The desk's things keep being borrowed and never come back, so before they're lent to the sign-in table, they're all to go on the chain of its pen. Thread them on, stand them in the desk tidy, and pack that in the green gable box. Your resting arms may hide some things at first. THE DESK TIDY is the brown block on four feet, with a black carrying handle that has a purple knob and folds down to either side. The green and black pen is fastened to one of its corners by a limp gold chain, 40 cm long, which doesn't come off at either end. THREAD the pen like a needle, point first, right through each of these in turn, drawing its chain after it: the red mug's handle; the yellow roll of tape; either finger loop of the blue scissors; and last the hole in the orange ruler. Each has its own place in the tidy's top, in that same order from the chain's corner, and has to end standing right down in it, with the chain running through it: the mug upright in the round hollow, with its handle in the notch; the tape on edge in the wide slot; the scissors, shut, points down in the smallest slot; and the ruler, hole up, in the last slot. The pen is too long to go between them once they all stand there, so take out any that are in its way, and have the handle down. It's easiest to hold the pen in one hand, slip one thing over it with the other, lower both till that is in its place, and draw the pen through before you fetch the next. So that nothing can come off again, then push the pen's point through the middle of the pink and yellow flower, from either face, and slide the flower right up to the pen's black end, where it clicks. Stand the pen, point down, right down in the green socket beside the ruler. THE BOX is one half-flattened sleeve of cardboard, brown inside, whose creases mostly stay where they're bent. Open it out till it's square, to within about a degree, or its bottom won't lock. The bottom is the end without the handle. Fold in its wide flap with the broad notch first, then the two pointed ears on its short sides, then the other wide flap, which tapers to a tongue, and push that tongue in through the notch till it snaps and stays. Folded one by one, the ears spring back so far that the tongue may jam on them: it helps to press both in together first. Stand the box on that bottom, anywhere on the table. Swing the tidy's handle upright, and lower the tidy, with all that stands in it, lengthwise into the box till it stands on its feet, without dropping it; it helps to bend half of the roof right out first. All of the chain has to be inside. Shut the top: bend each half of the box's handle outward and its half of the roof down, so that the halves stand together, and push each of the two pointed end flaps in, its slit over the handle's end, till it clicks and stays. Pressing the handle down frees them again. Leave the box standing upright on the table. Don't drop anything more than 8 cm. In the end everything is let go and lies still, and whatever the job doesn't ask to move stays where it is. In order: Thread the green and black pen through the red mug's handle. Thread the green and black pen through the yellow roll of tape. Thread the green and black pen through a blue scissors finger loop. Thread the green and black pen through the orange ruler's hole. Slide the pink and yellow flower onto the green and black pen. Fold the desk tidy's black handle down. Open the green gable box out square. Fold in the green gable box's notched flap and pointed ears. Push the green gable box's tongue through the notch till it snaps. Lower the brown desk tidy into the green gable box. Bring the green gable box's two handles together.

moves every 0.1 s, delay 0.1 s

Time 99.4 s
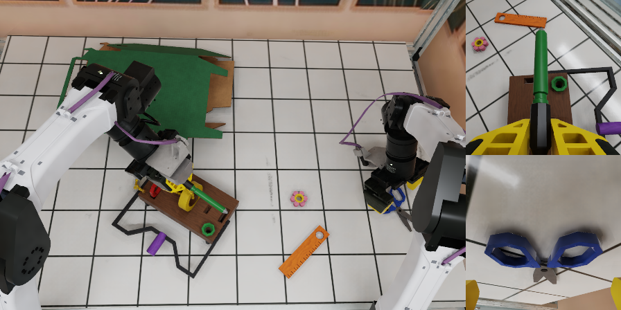C563 R600706326524590463582502557091 L485671321561570463442507418014

R499517502
R498515502
R498512503
R498510503
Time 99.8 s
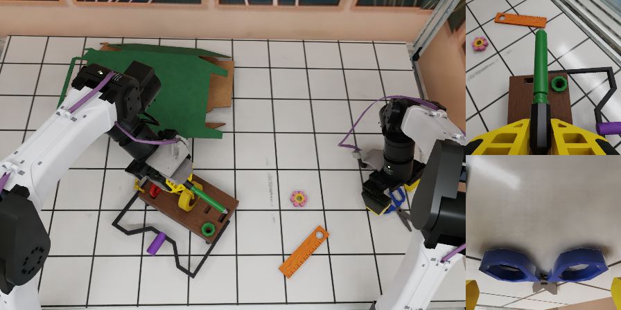C563 R600709326524590462582502557091 L485671321561570463442507418014

R499509502
R499508501
R498508501
R498508501
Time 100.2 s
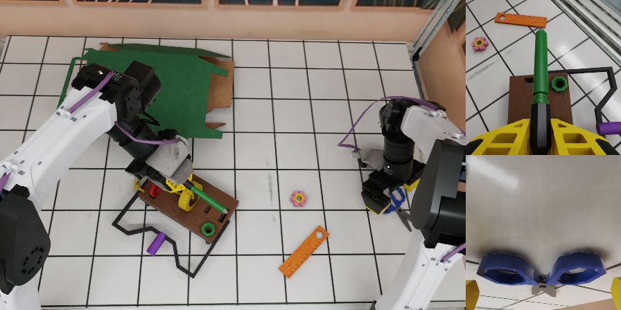C563 R600709326524590463582501557091 L485671321561570463443507419014

R498506502
R499504502
R499502502
hold
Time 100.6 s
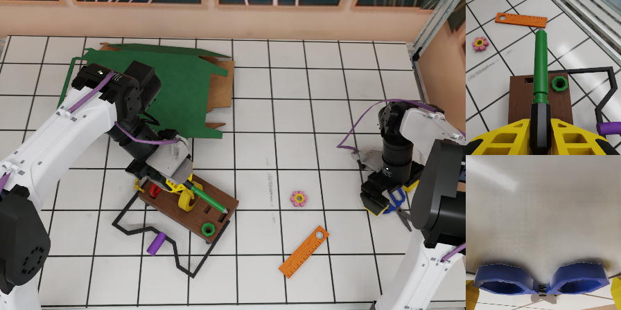C563 R600711326524590464582500557091 L485671321561570463443507419014

hold
hold
hold
R499500500500500500460
R499500500500500500460
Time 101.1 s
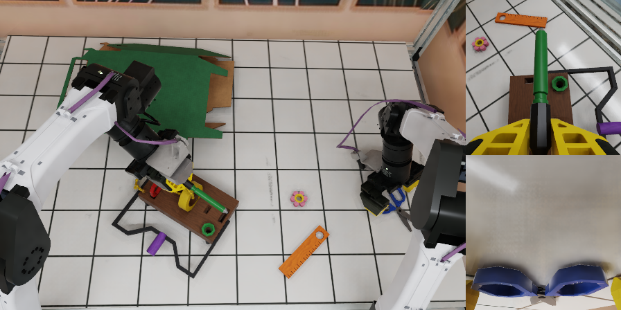C563 R600711327524590465582500557082 L485671321561570463443507419014

R499500499500500500475
R499500499500500500488
R499500499500500500488
R499500499500500500488
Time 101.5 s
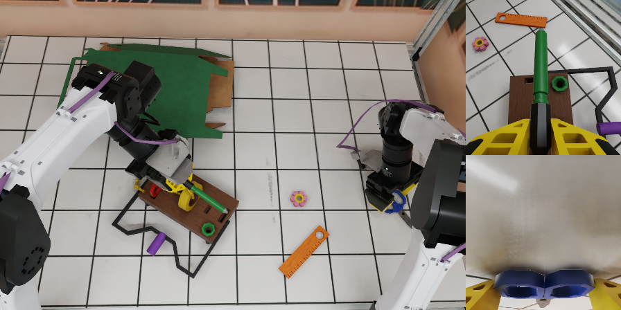C563 R600711327525590464582500557060 L485671321561570463443507419014

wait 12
R500485500
R500470500
R486465497505498506490
R473461495510497511490
R473464496511496510490
